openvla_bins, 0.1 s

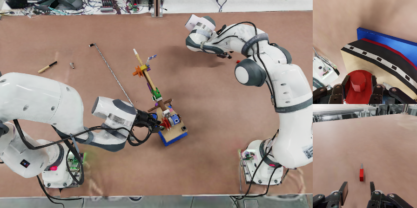R 462 -311 1158, 81 45 37, -34 88 -33, 40. L 19 105 917, 72 31 63, -40 -55 73, 38. Camera 1042, -1 -34 -94

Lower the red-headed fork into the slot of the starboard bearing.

128 128 128 128 128 128 119 130 129 128 126 129 128 113
